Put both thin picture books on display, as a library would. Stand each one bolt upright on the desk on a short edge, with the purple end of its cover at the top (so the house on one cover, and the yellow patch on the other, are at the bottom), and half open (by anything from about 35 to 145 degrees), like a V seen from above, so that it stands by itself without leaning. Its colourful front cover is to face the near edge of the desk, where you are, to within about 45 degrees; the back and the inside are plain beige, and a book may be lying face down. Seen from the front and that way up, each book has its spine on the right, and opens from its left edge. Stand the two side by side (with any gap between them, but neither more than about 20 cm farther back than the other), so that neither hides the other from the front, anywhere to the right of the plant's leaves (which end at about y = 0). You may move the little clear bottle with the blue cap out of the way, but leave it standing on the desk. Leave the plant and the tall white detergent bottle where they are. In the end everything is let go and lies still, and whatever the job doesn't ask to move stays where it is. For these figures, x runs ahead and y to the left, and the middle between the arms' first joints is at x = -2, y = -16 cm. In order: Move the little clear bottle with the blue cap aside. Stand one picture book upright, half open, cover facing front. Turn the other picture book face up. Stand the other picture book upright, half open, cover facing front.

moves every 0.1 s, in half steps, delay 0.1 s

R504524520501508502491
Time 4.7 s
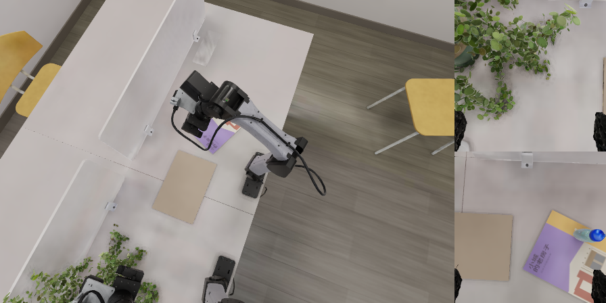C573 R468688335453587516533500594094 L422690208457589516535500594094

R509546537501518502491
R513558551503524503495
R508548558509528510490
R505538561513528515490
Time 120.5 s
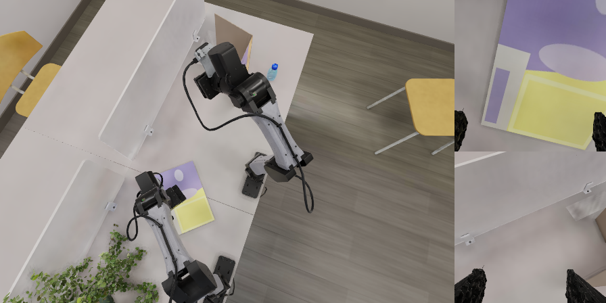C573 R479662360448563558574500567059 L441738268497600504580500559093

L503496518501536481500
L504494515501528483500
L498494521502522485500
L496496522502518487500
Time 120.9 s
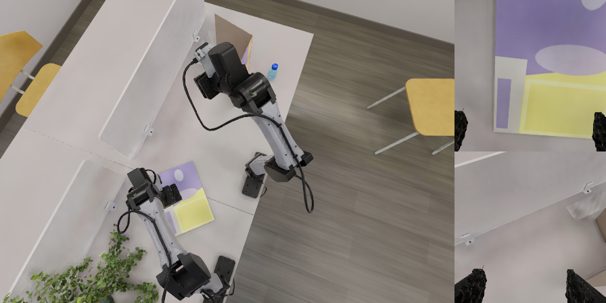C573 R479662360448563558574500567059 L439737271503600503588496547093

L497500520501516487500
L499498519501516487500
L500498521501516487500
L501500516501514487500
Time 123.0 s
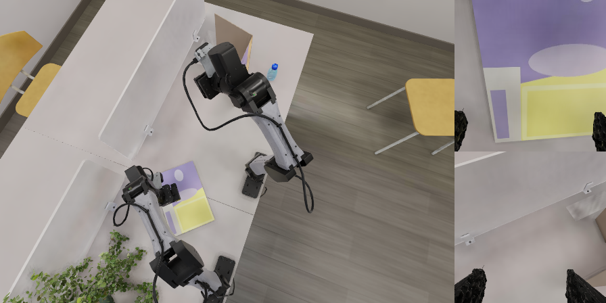C573 R479662360448563558574500567059 L439744272513599499592488538093

L486558508508500506500
L486556510508498506500
L484550517509498508500
L489556512506498507500
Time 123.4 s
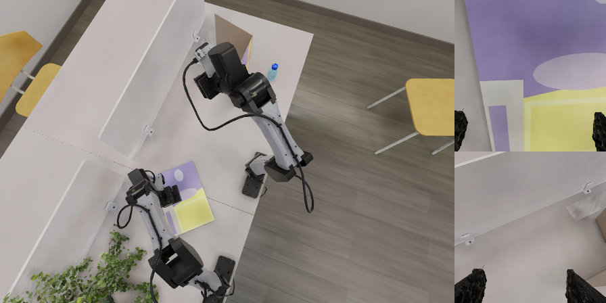C573 R479662360448563558574500567059 L439751272512599500592488538093

L490554509506498505500
L490542507506498505500
L490536507506498505500
L490534507504498505500
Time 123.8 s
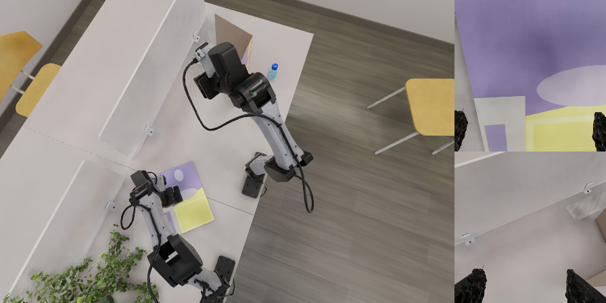C573 R479662360448563558574500567059 L439757272512599502592489537093

L492534507
L493534504
L494534502
L494528502
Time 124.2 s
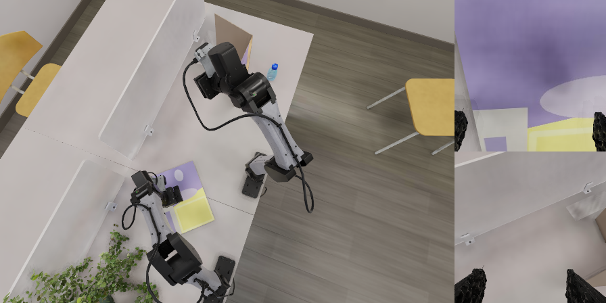C573 R479662360448563558574500567059 L438759273511599502592489537093

L494526502
L494526502
L496524499
L496522499
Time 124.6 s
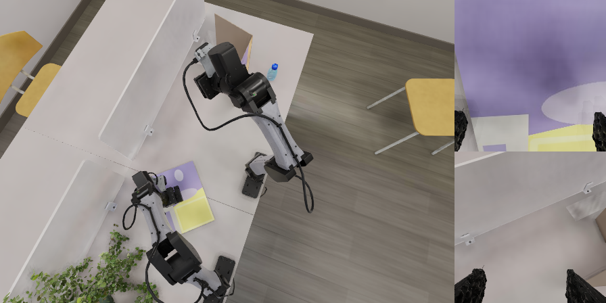C573 R479662360448563558574500567059 L438761273511599503592489537093

L496520499
L496518499
L496518499
L496518499
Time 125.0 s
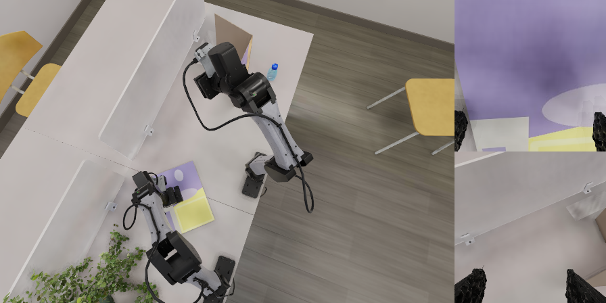C573 R479662360448563558574500567059 L438762273511599503592489537093

L496514499
L496510499
L498510499
L497510497
L497510497
L498510499
L498510499
L497510497
L497510497
L498510499
L497510497
L502504499
L507498502
L511498503
L516498506
L517498508
L522498510
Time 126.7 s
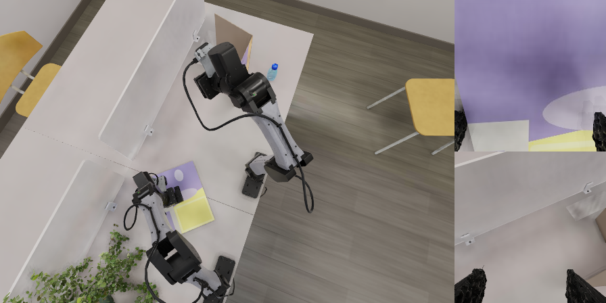C573 R479662360448563558574500567059 L438762273511599503592489538093

L524496512
L528494511
L531490512
L533488513
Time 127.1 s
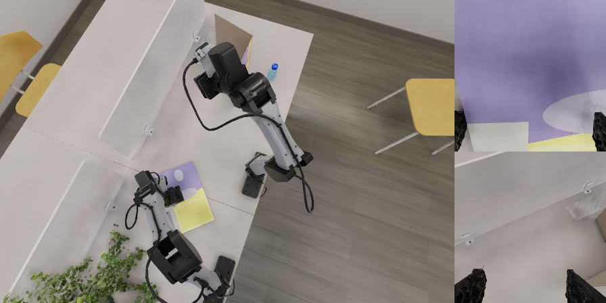C573 R479662360448563558574500567059 L438763273509600502592491539093

L535486515505502494500
L537484514505502494500
L537482514505500494500
L540480516505500494500
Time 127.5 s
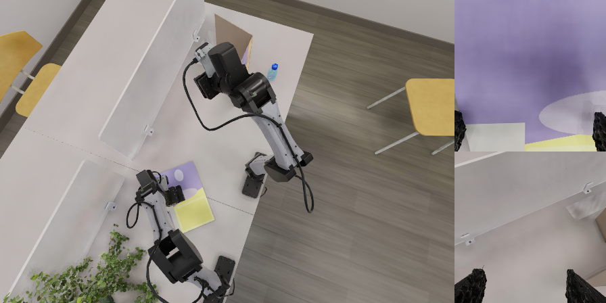C573 R479662360448563558574500567059 L439763273508600501592493538093

L540476516505500494500
L539474514505500494500
L537472512505500494500
L537470512505500494500
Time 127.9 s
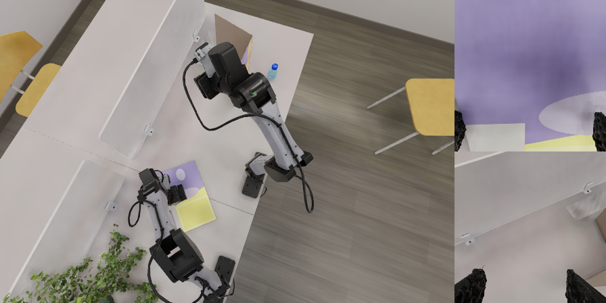C573 R479662360448563558574500567059 L441763275508600501592492538093

L536466510505500494500
L536464510505500494500
L534464509505498496500
L529464506505498496500
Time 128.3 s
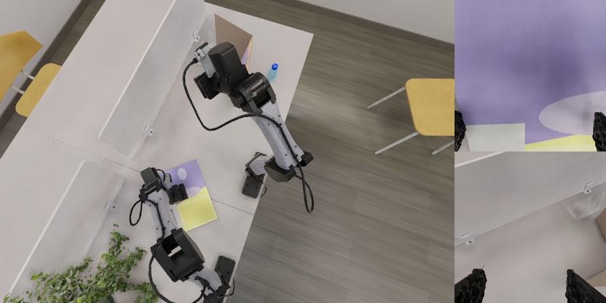C573 R479662360448563558574500567059 L442763275508600501592492538093

L526464505
L524464504
L524464504
L524464504
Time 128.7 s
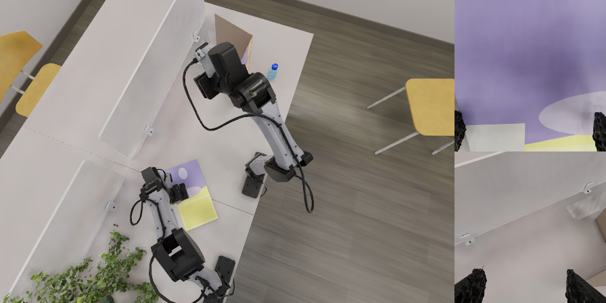C573 R479662360448563558574500567059 L443763276509600501592491538093

L521468502
L515480500
L508494498
L501504496
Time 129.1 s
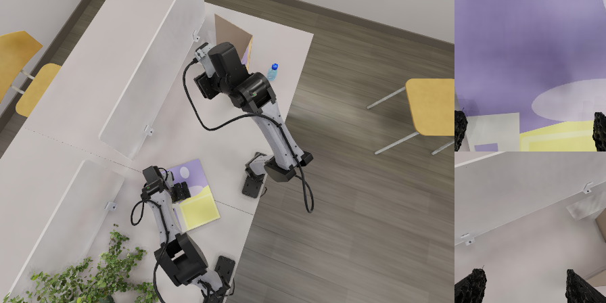C573 R479662360448563558574500567059 L446758277510599505592489538093

L496506495
L495506497
L495506497
L496506499
L496506499
L494504500
L494504500
L494504500
L494504500
L494496500
L494488500
L489480499500502500500
L487472498501502498500
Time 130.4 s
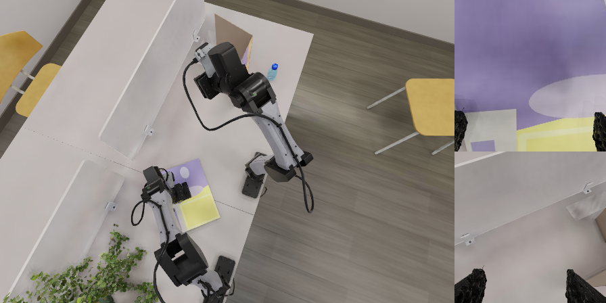C573 R479662360448563558574500567059 L447758276511599504592489538093

L479470498503502497500
L472472498505502494500
L474482497505502494500
L480492497506504492500
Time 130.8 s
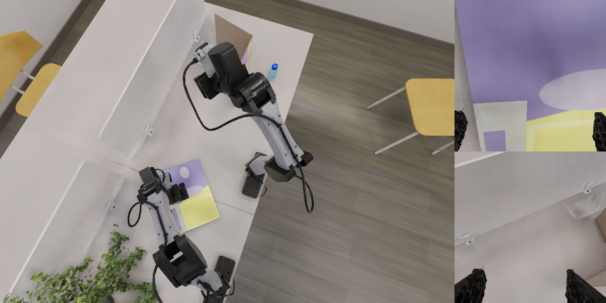C573 R479662360448563558574500567059 L444755275511599503591488539093

L488504501505504490500
L493514504505506490500
L497520505504506491500
L500524508504506491500
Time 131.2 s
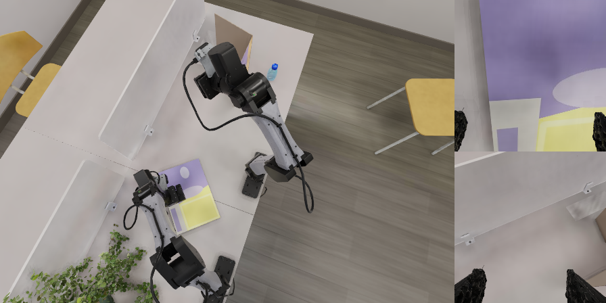C573 R479662360448563558574500567059 L442755274513599504591487540093

L501526510504504493500
L499522511505504494500
L499524511505502494500
L503526510505502494500
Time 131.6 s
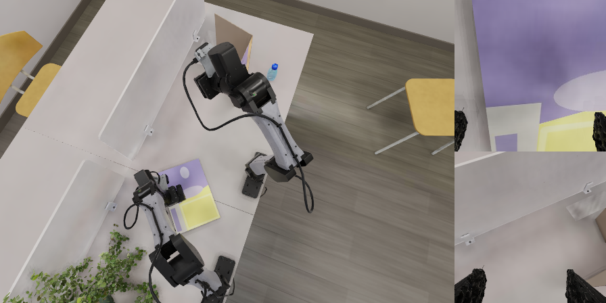C573 R479662360448563558574500567059 L442757274514599504591485539093

L505530509505502494500
L505526509505502494500
L501520512505502496500
L501516512505502496500
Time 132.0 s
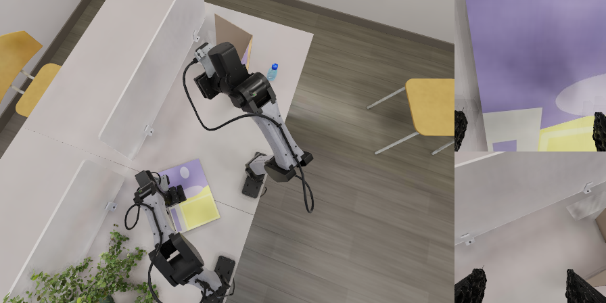C573 R479662360448563558574500567059 L442759274515599504591485539093

L501516510505502496500
L503514510505502494500
L503514510505502494500
L502512508503502495500
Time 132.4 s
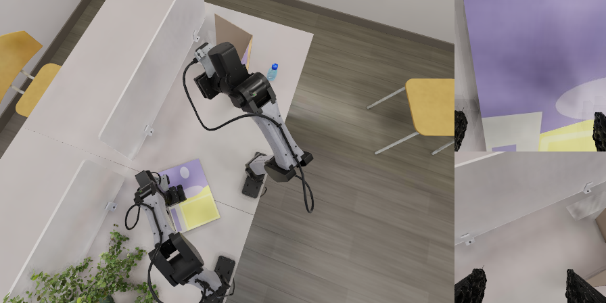C573 R479662360448563558574500567059 L442760274515599505591484539093

L500508506
L499502502
L497498503
L496496501
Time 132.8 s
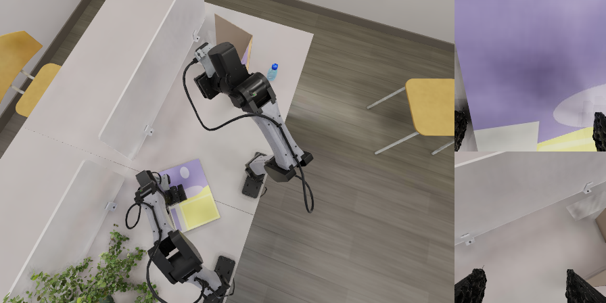C573 R479662360448563558574500567059 L443762275517598505591482538093

L496496501
L496496501
L497496503
L499496502
L499496502
L499496502
L499496502
L504498505
L510498507
L517498508
L519498509
L522496510
L524492512502500499500
